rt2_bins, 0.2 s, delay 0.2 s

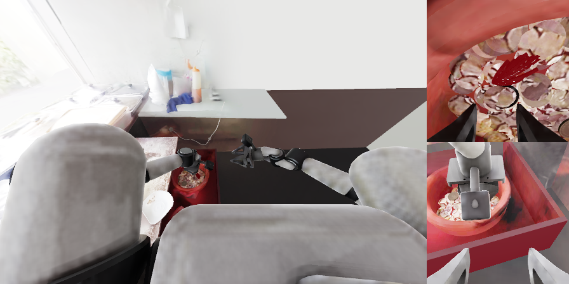R 435 -39 36, 22 87 -44, 97 -25 -1, 45. L 448 168 -116, 2 6 -100, -98 18 -1, 31. Base. Camera 64 58 513, 70 0 -71, 0 -100 0

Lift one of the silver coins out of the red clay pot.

0 128 128 128 128 128 128 124 127 127 125 128 129 128 169 128 128 128
